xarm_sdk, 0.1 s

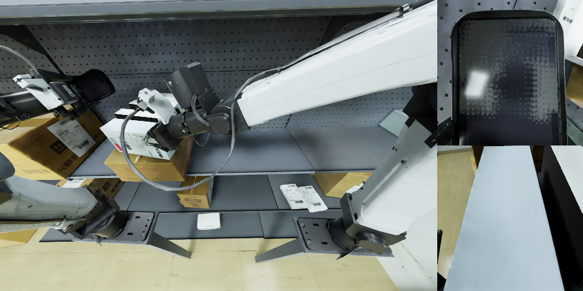R 181 203 198, 15 90 -42, 99 -17 -1, 48. L 279 421 284, 91 -40 -8, -23 -35 -91, 71. Camera -79 3 417, 71 4 -70, 4 -100 -2
right.set_servo_cartesian([180.9, 202.7, 198.0, -179.0, -65.5, 79.3])
right.set_gripper_position(417)
left.set_servo_cartesian([278.6, 420.9, 284.3, -95.1, -24.2, -111.7])
left.set_gripper_position(614)

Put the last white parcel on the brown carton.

right.set_servo_cartesian([181.0, 202.5, 197.7, -179.0, -65.5, 79.3])
right.set_gripper_position(574)
left.set_servo_cartesian([278.6, 420.7, 284.3, -95.1, -24.1, -111.6])
left.set_gripper_position(429)
